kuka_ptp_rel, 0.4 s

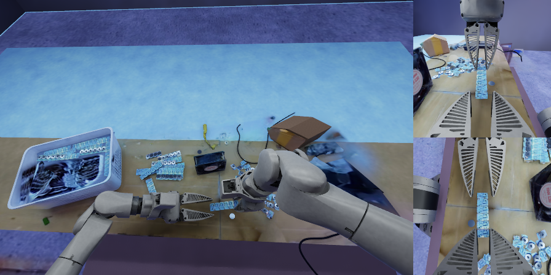R joints 16 -32 -103 -83 25 -39 61, 550 -79 62, -1 18 -98, 99 10 0, 25. L joints 38 32 39 -55 -21 -10 -69, 539 22 36, 9 -90 -43, -99 -11 1, 45. Camera 394 -9 759, 52 6 -85, 4 -100 -4

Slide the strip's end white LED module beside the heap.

R: PTP_REL {A1 0.38, A2 0.18, A3 -0.54, A4 0.14, A5 0.49, A6 0.21, A7 -0.25}
R: GRIP(0.0)
L: PTP_REL {A1 -1.08, A2 1.34, A3 3.60, A4 -0.32, A5 -2.74, A6 -0.50, A7 1.44}
L: GRIP(45.5)
